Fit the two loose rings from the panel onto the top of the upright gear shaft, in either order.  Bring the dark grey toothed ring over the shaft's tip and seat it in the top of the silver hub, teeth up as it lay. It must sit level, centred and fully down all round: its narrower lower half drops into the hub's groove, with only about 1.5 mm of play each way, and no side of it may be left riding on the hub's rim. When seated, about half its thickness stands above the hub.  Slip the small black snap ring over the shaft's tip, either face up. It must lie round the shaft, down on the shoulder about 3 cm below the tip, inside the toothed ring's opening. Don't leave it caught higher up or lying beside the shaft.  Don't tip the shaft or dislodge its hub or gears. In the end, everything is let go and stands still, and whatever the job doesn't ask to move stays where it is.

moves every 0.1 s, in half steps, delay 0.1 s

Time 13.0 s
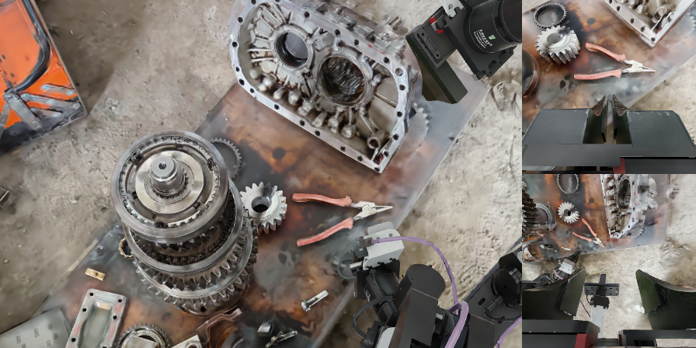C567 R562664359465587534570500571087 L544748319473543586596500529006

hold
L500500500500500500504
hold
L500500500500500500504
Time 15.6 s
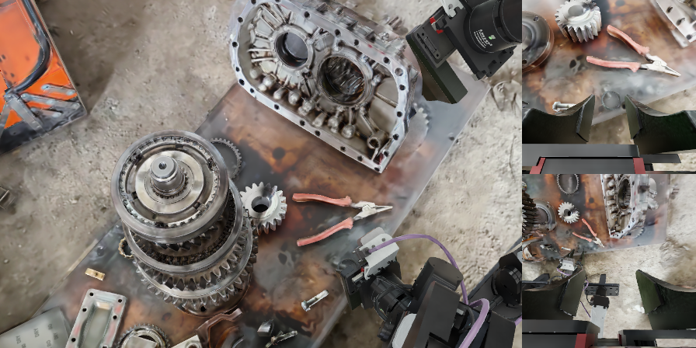C567 R562664359465587534570500571087 L541754315451547573584502555052

hold
hold
L503508503
L506518503
L509524506
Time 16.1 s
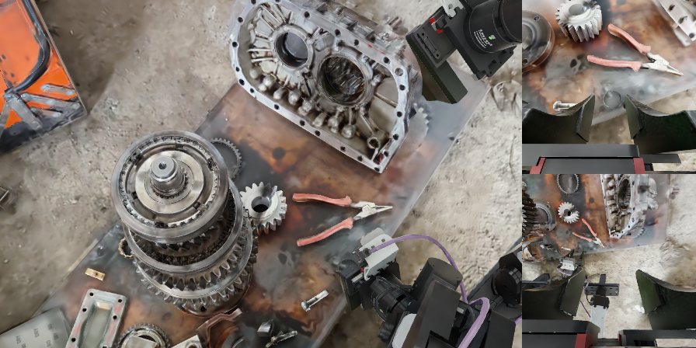C567 R562664359465587534570500571087 L541756314450547573584504555052

L510522510507500496500
L510514515510500493500
L510510515510500493500
L511504517510500493500
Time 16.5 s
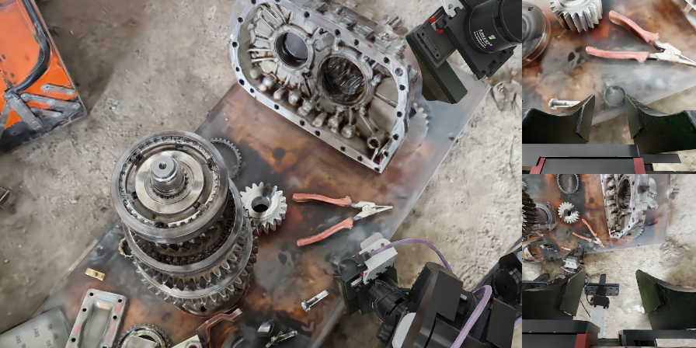C567 R562664359465587534570500571087 L541761313450548572584507554052

L510508513507500493500
L507508507506500494500
L507510504503502494500
L506512503
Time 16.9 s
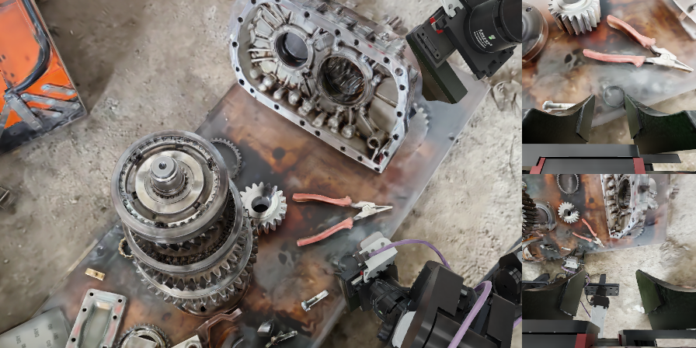C567 R562664359465587534570500571087 L542761315449546573583504555052

L507512501
L506512500
L504512499
L506512497
